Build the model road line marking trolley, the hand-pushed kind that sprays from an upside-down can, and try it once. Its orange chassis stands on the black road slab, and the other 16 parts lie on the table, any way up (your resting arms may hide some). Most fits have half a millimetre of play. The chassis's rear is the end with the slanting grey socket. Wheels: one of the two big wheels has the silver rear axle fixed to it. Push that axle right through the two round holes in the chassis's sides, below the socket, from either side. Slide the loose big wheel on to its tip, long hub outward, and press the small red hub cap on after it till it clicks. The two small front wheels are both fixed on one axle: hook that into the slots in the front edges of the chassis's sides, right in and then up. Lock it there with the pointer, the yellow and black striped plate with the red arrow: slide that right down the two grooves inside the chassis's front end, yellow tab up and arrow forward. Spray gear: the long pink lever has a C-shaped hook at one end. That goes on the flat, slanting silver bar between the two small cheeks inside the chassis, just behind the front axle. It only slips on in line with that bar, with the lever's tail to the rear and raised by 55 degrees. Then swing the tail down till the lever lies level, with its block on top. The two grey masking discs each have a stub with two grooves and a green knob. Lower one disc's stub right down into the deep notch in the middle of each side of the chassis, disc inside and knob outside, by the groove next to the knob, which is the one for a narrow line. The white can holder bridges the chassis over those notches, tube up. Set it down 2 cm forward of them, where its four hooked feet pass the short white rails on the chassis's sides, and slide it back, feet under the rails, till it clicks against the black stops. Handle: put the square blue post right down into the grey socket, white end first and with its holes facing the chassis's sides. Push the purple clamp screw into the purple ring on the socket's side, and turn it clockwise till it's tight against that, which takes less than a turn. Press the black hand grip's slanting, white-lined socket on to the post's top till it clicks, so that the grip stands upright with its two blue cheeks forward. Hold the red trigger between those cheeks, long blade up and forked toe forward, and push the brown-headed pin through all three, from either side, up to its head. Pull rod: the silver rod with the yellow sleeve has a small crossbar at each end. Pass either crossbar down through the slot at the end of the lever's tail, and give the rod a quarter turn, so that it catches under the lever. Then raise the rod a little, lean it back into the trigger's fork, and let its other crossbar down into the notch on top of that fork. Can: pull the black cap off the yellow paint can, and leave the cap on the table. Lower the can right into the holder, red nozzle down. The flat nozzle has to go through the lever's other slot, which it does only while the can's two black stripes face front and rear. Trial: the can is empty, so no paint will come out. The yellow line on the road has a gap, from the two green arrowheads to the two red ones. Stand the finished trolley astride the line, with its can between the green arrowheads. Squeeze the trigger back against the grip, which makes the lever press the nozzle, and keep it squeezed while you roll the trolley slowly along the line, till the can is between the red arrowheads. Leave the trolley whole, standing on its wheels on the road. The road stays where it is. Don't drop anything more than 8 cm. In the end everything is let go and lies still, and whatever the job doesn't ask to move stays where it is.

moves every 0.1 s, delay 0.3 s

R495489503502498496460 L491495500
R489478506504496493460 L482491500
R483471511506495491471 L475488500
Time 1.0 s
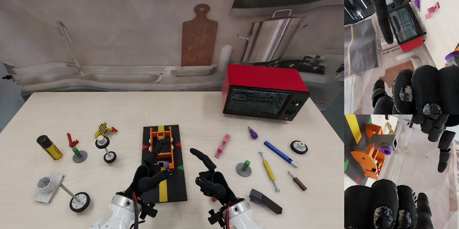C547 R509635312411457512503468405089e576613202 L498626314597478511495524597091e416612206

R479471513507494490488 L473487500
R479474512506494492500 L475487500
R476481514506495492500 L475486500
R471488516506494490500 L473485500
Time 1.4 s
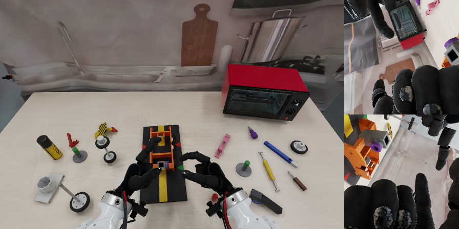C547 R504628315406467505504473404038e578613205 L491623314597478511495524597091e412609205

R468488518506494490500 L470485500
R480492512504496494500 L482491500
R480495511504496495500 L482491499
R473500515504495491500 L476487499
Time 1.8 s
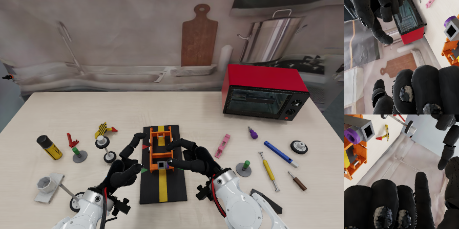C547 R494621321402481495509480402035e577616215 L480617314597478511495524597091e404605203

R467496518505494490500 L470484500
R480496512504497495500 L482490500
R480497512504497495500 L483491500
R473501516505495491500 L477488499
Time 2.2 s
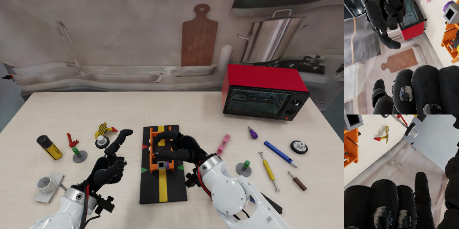C547 R484620326401492488513484402035e573618225 L471613314597478511495524597091e398600201

R467497519506494490500 L472485500
R480499512503496494500 L483491499
R480500511503496494500 L487493499
R474503515505495491500 L485492499
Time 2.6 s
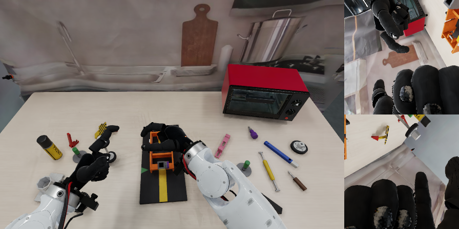C547 R473619333402506482518490402035e568619237 L461608314597478511495524597091e393594200

R467500518506494490500 L481490500
R480500512503497494500 L489494500
R480502512503497494500 L497497500
R474507515505495491500
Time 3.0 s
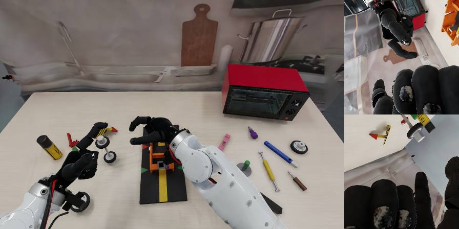C547 R465620338404516477522493403035e564618247 L455605314597478511495524597091e390590199

R468505518506494490500
R481503511503496493500
R483510509503496493500
R481518511504496491500
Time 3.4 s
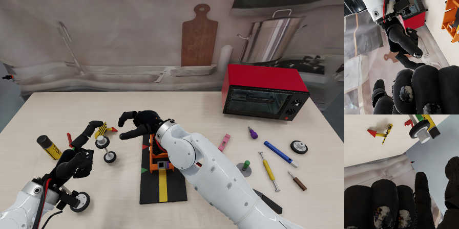C547 R455621344408528473527496404035e557615257 L453604314597478511494524597091e389588198

R480517511504495492500
R484513509504496494500
R492508506502498496500
R493507501501499497500
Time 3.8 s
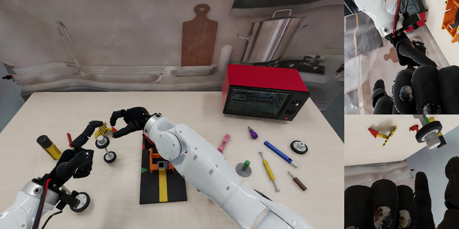C547 R447626348413540469533498405035e551611265 L453604314597478511494524597091e389588198

R492508500502499497500
R490508499502498498500
R492506499
R494505500501499498500
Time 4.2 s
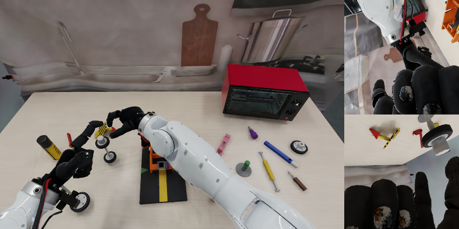C547 R443630350417546468535499406035e547608269 L453604314597478511494524597091e389588198

R494505500
R494504500501499498500
R494505499
R496503499
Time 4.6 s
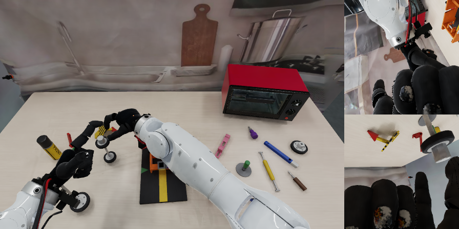C547 R441632350418548468537500407035e545607270 L453604314597478511494524597091e389588198

R498501500
hold
hold
hold
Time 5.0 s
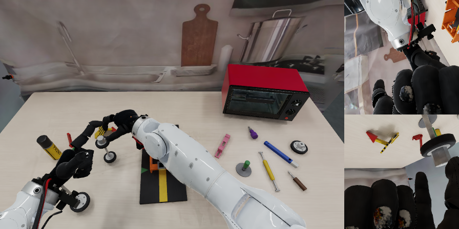C547 R439634350419549468537500407035e543606271 L453604314597478511494524597091e389588198

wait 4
R494503497
R490506495
R489507494
R495506497
R496505497
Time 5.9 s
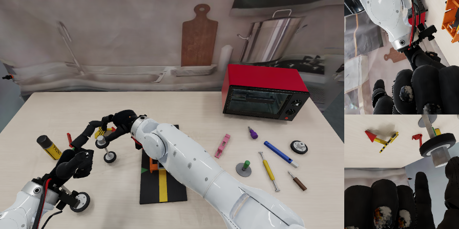C547 R437634350419550468537500407035e542606271 L453604314597478511494524597091e389588198

R496505498
R495505497
R495506497
R495505497
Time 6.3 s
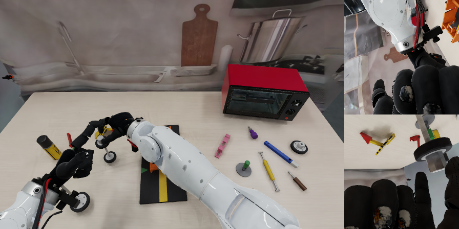C547 R434636348419550468538500407035e540606270 L453604314597478511494524597091e389588198

R495505497
R497504498
R499503499500500500466
R500502500500500500466
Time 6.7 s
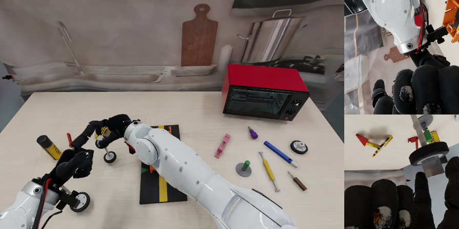C547 R432637347419550467538500407035e538606270 L453604314597478511494524597091e389588198

R501502500500500499484
R501502500500500499484
R501502500500500499484
R501502500
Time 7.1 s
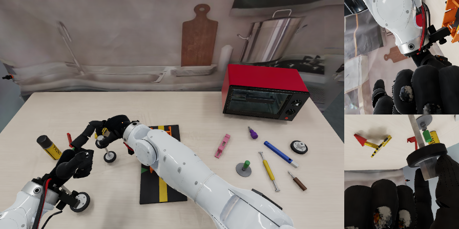C547 R432638347419550468538501407019e538606270 L453604314597478511494524597091e389588198

R501502500
R501502500
R501502500
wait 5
R503490499
R505479499
R514472496 L502497505504502504460
R521468494501500503490 L505493509508504508460
R524474494501501503490 L506492511509505508460
R523473493501500503490 L506494511508505508469
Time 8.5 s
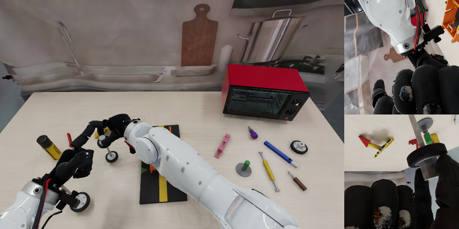C547 R434635346421552467538499407019e541607270 L454604314597479510495523597079e389588199

R525472493500500503490 L507497512508505509485
R528471494501500503490 L507497513509505509500
R516479496501500503490 L504498509505503505500
R517481497 L504499509505503504500
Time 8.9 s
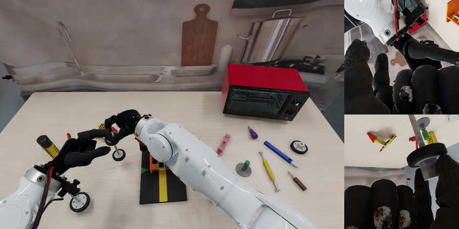C547 R445627343421552467537499407019e551609267 L456601318600491502499511599018e387590205

R524479495 L507500511508504507500
R531476497 L507499513509504508500
R517481498 L504499508505503504500
R518484499 L505499508505503505500
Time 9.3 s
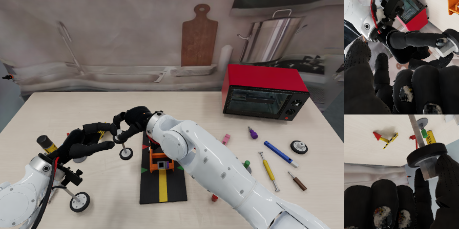C547 R455621341420551467537499407019e560610264 L458600322600501495505501600017e387592211

R527483499 L507500511507504508500
R535481502 L508498514509505508500
R520485501 L505499509505503504500
R519488502 L505500509505503504500
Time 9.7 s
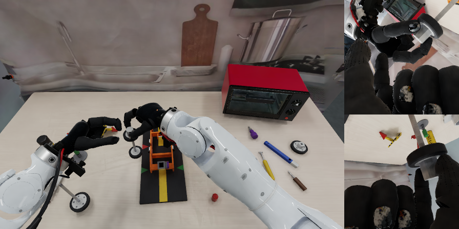C547 R465617340420551467537499407019e568610262 L461600326599511491510492599017e387594218

R527487502 L507501511507504507500
R536486506 L508499513509504508500
R520488504 L505499508505503505500
R513491503498504508490 L506501511507504506500
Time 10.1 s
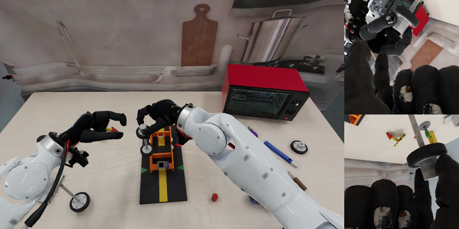C547 R476614340420551467537499407019e575609259 L463600330597522487517484597017e388596224

R515491502494507514490 L510504516511506511500
R521493505492510516490 L511506519513507512500
R521492505492511516490 L510508518513508512500
R521492505492510515490 L509512516512507512500
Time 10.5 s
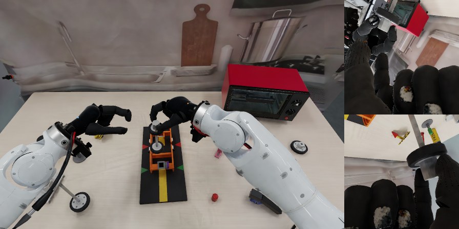C547 R486612342415542469533497405019e580609255 L466601335591537484527474593017e390597233

R521493505492510515490 L509514515512507512500
R522493506492511515490 L508516512512507512500
R521493506492511515490 L507517511513507512500
R521492507492510515490 L506518509513508512500
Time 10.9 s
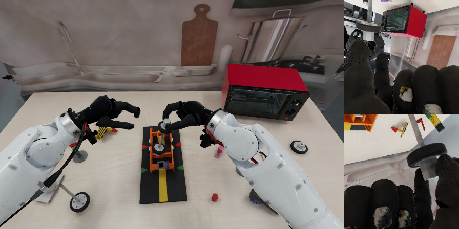C547 R494611343405523477521490403019e581611247 L470606341582555484541465584017e394599242

R521493507492510514490 L505518508512508512500e502492519
R522494507491511514490 L504519506512507512500e498489517
R522493507491511514490 L503521505512507513500
R523494508491511513490 L503522504512507513500
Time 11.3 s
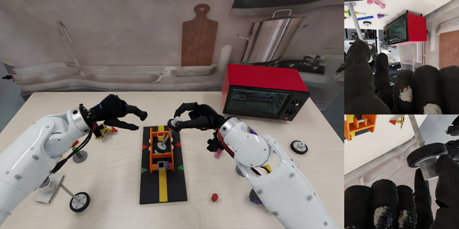C547 R502611346401502489510479403019e580614240 L472613345568572488556459572017e397599250

R524494508491511513490 L504520503512508512500
R523494508490511513490 L504520502512508512500e497488513
R523494509490511513490 L504520503512507513500e496487513
R523494510490511513490 L501523501512507514500
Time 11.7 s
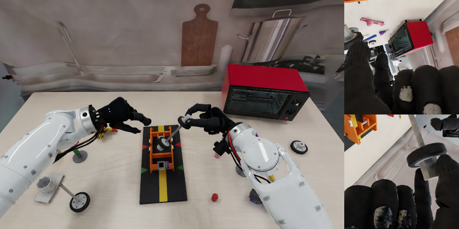C547 R511611348401484505501465406019e578616234 L473622346552586497571459557017e397596256

R524496511490511512490 L502522501512508513500
R524497512490511512490 L501522502512508513500
R523497512489511512490 L502521502512507513500
R521499514489511511490 L504521501512507512500
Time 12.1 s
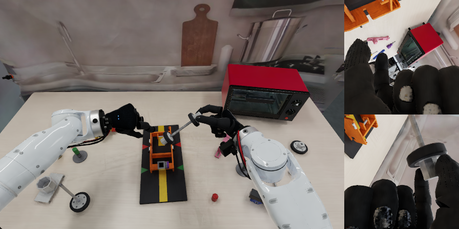C547 R521612352408469525494447415019e573618230 L473632347532594511585466540017e397592261

R519501516489510511490 L505521501513508512500
R511504519488510511490 L504521501512508513500
R504506521488511511490 L503521501512508513500
R493506519488510511490 L504521502512508513500
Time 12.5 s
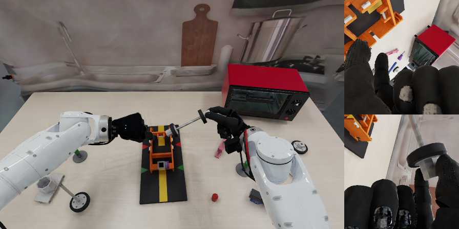C547 R527614356417463542493433426019e569620230 L473640349517595524593476527017e397591263

R489507517487509510490 L504521501512508513500
R488505515489508509490 L503520503510506510500
R490502513491507508490 L503517504506504506500
R493502511492506507490 L502515505505503505500
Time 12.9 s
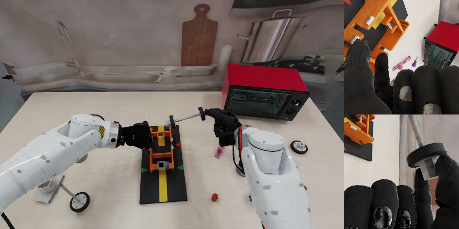C547 R527619362429463560494418443019e559621235 L474649350502591541599491513017e399590265

R498498507496504504490 L501508503503502503500
R499498506497503504490 L502503500
R498500507496504504490
R497499507496504504490
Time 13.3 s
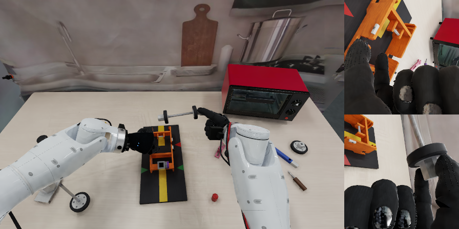C547 R522622366437467571498410456019e548621240 L474656351496587550600500507017e401591267

R497499506497503503490e496498507
R498499506497503503490e498498507
R497500506496503503490
R497498505498502503490
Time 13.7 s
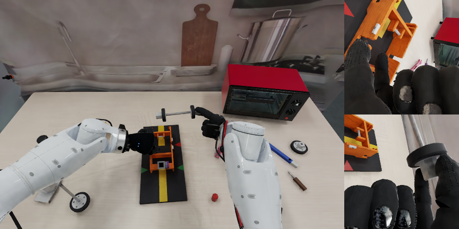C547 R521624368442469575500408462019e544620242 L474656351497587550600500507017e401591267

R500497504
R503497503
R503495503
R502495502
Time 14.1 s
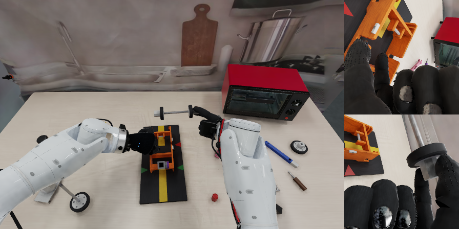C547 R519625369443471577502406466019e543620244 L475656351496587550600500507017e401591267

R502496502
R502497502
R501498501
hold
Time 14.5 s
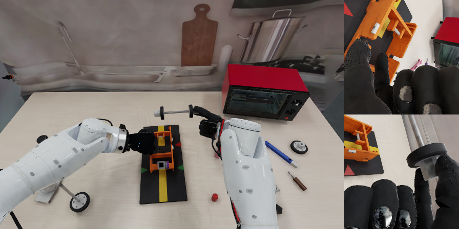C547 R519625370444470577502406465019e543620244 L475656351496587550600500507017e401591267

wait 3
L500506504
L500510507
L500511506
L499509505
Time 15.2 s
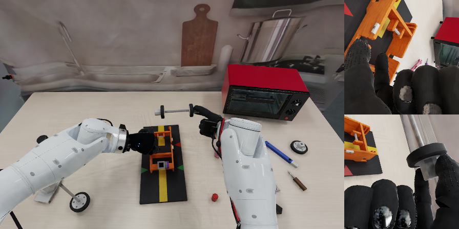C547 R520624370444470577502406465019e542620244 L475656352497586550600500507017e401591267

L499507504
L499506503
L500506503
Re509501500 L500506503
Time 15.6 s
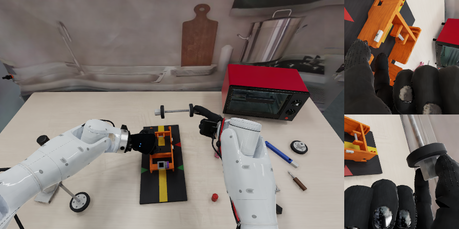C547 R520624370444470577502406465019e542620244 L475660354497586550600500507017e404592269

Re511501501 L500506504
L499504502
L499501500500501500483
L499500500500501500483
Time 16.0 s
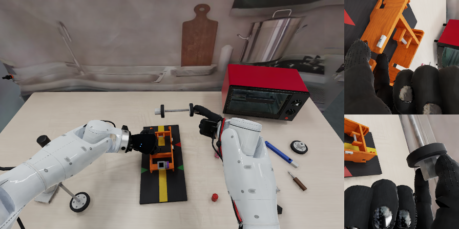C547 R520624370445470578502406465019e544620244 L475663356497586550600500507017e406592270

hold
hold
hold
hold
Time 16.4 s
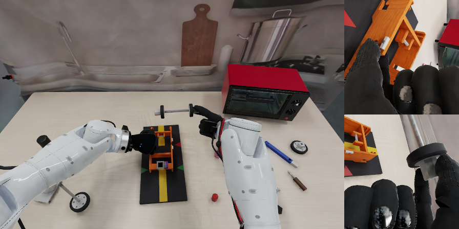C547 R519624370444470577502406465019e545620244 L475663356497587550600500506002e407592271

hold
hold
hold
L500490499502500501500
